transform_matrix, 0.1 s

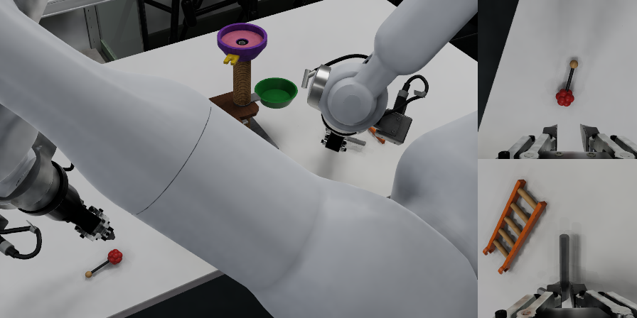R 519 -197 17, 53 -39 -76, -40 67 -62, 9. L 462 266 75, 22 -43 -87, 93 35 6, 23. Camera -211 454 807, 64 -39 -66, -52 -85 0
right matrix: -0.752 -0.397 0.526 0.519 -0.629 0.673 -0.390 -0.197 -0.199 -0.624 -0.755 0.017; gripper: 0.009
left matrix: -0.284 0.933 0.220 0.462 0.829 0.354 -0.433 0.266 -0.482 0.059 -0.874 0.075; gripper: 0.023

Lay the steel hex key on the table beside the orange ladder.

right matrix: -0.751 -0.398 0.527 0.519 -0.630 0.671 -0.391 -0.196 -0.198 -0.626 -0.754 0.017; gripper: 0.000
left matrix: -0.170 0.981 0.098 0.462 0.923 0.193 -0.332 0.283 -0.344 0.034 -0.938 0.072; gripper: 0.021
